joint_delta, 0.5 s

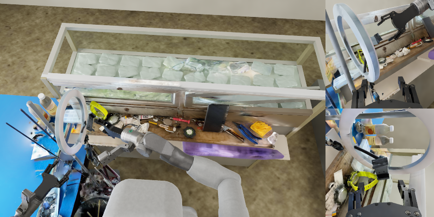R joints 46 6 -67 -93 -44 8 35, 418 258 177, 40 84 -36, 20 30 93, 66. L joints 61 35 -34 -92 -59 -44 -62, 248 408 110, 85 -53 8, -51 -84 -17, 61. Camera 16 -32 1115, 47 3 -88, 6 -100 0

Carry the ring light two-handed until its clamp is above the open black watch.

R544482461538494475477499 L494535508535460479474499
